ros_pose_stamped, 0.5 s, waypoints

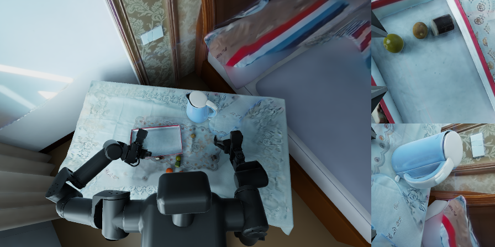R 365 -222 220, 82 13 -55, 15 -99 -1, 107. L 308 240 70, 23 -8 -97, -34 -94 -1, 66. Camera 64 -15 1219, 34 0 -94, -2 -100 -1
right_pose: {position: {x: 0.3646, y: -0.2224, z: 0.2200}, orientation: {x: -0.878, y: -0.062, z: -0.472, w: 0.040}}
right_gripper: {position: 0.1066}
left_pose: {position: {x: 0.3084, y: 0.2397, z: 0.0704}, orientation: {x: 0.977, y: -0.172, z: 0.123, w: 0.018}}
left_gripper: {position: 0.0657}

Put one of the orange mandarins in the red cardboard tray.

left_pose: {position: {x: 0.1868, y: 0.0983, z: 0.0567}, orientation: {x: 0.918, y: -0.378, z: 0.114, w: 0.048}}
left_gripper: {position: 0.0668}
